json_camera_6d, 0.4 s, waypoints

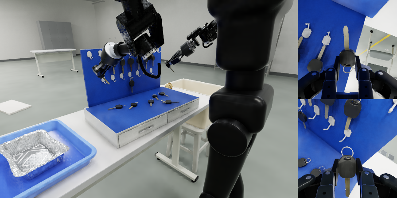R 120 -218 994, -71 48 51, 20 -56 81, 30. L -209 -114 708, -52 38 77, -53 56 -64, 29. Camera 410, 0 -93 -36
{"right": {"position": [0.120, -0.218, 0.994], "rotation": [-0.673, -0.676, -0.298, 0.201, -0.556, 0.807], "gripper": 0.030}, "left": {"position": [-0.209, -0.114, 0.708], "rotation": [0.670, 0.737, 0.095, -0.529, 0.563, -0.635], "gripper": 0.029}}

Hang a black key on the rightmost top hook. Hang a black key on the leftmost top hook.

{"right": {"position": [0.110, -0.245, 0.998], "rotation": [-0.557, -0.791, -0.256, 0.334, -0.494, 0.803], "gripper": 0.016}, "left": {"position": [-0.222, -0.136, 0.711], "rotation": [0.562, 0.821, 0.095, -0.606, 0.488, -0.629], "gripper": 0.013}}
